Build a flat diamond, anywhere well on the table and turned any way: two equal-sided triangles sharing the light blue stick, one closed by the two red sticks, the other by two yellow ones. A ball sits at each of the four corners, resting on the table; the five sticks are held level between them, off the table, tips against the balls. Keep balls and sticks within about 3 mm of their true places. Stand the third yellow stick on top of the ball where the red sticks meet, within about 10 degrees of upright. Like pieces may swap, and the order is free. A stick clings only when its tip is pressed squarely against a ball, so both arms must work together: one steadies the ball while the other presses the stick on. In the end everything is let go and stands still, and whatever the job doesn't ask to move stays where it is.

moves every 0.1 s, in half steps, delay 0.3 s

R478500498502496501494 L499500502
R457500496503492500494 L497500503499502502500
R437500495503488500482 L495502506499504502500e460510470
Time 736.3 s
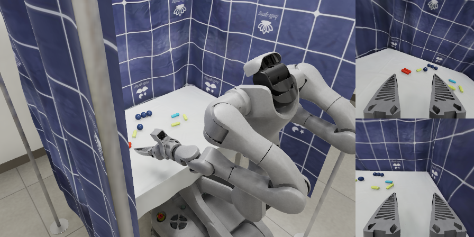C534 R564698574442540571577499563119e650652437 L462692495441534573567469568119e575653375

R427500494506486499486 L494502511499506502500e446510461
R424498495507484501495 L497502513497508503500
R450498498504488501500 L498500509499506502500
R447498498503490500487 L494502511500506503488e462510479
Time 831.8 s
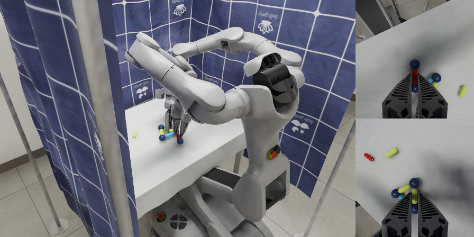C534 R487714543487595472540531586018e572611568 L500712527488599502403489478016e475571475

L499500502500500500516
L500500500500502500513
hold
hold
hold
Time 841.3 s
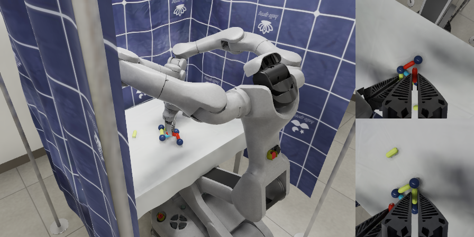C534 R487714543487595472540531586018e572611568 L491705523495598518466516407016e460572448

L500510500
L498506499
hold
hold
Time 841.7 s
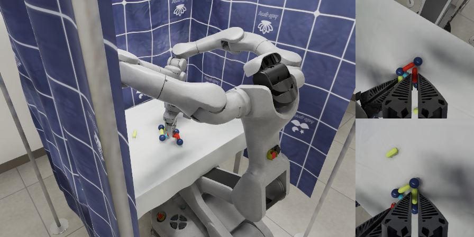C534 R487714543487595472540531586018e572611568 L492707523495598518466516407016e459573449

hold
L496508502504500508490
L493514502505500512490
L498518499504500511490
L503518497502500510490
L507512495502504507490
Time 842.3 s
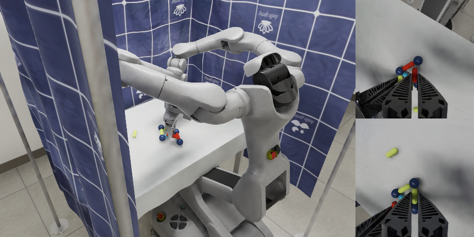C534 R487714543487595472540531586018e572611568 L491709523491597521465516408016e460573451

L508506494502506504490
L505502494500506503490
L505502494500508503490
L502500494500510503490
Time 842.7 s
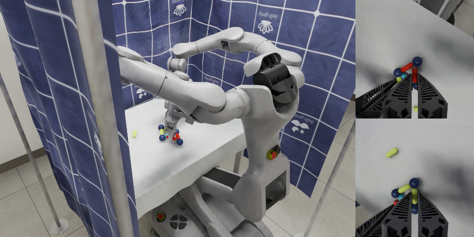C534 R487714543487595472540531586018e572611568 L492711523486596523463516408016e461574455

L504500493500510503490
L504500495500506500490
L503500497
L497500497
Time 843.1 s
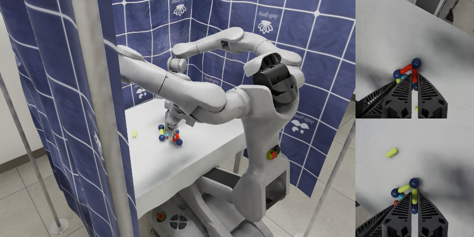C534 R487714543487595472540531586018e572611568 L492711522485596524458516411016e461573456

L491500498500498500490
L487498500
L487498500502498501490
L492498501
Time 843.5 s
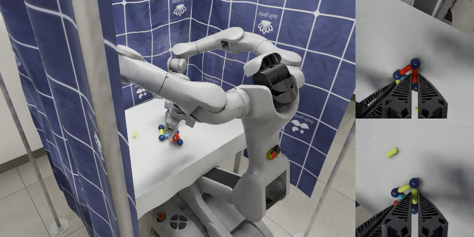C534 R487714543487595472540531586018e572611568 L492712521486596524457516411016e461573455

hold
hold
hold
hold
